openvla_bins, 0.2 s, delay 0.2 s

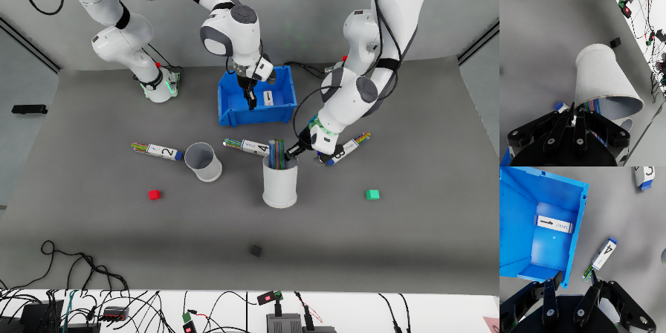R -4 -273 852, 4 37 93, 30 88 -36, 66. L 151 -36 767, -37 43 82, -76 37 -54, 9. Camera 941, -4 -34 -94

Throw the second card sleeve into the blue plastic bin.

109 146 119 130 145 176 189 128 128 128 128 128 128 0
